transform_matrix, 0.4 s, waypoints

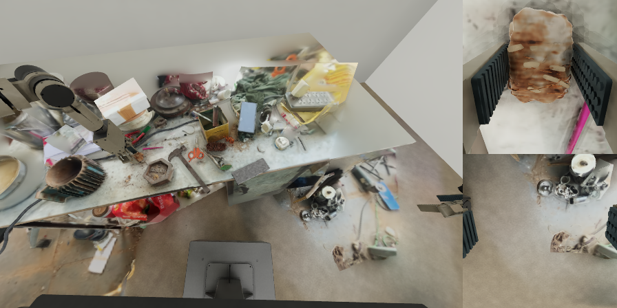R 398 -623 93, 16 7 -99, 36 -93 0, 76. L 571 401 26, 0 0 -100, 94 34 0, 39. Base. Head 0 62. Camera 303 2 572, 47 0 -88, 2 -100 1
right matrix: 0.921 0.356 0.159 0.398 0.350 -0.934 0.065 -0.623 0.172 -0.004 -0.985 0.093; gripper: 0.076
left matrix: -0.336 0.942 0.002 0.571 0.942 0.336 -0.001 0.401 -0.002 0.001 -1.000 0.026; gripper: 0.039
base: 0.000 0.000 0.000
head: 0.001 1.082

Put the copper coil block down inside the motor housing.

right matrix: 0.921 0.356 0.160 0.398 0.350 -0.934 0.066 -0.623 0.173 -0.005 -0.985 0.093
left matrix: -0.336 0.942 0.000 0.563 0.942 0.336 -0.001 0.416 -0.001 0.000 -1.000 0.077; gripper: 0.000
base: 0.000 0.000 -0.001
